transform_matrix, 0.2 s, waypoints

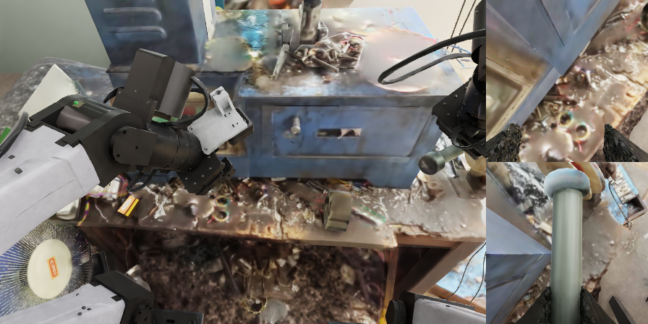R 252 -302 209, 37 -35 -86, -83 -54 -14, 19. L 236 83 172, 52 -36 -78, -77 -60 -23, 59. Camera -97 -4 564, 64 9 -76, 8 -100 -5
right matrix: 0.412 -0.833 0.369 0.252 -0.766 -0.536 -0.355 -0.302 0.493 -0.137 -0.859 0.209; gripper: 0.019
left matrix: 0.380 -0.768 0.515 0.236 -0.714 -0.598 -0.364 0.083 0.588 -0.229 -0.776 0.172; gripper: 0.059

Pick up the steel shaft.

right matrix: 0.200 -0.894 0.400 0.254 -0.809 -0.381 -0.447 -0.320 0.553 -0.235 -0.800 0.194; gripper: 0.000
left matrix: 0.196 -0.828 0.526 0.236 -0.746 -0.474 -0.468 0.051 0.637 -0.300 -0.710 0.170; gripper: 0.058
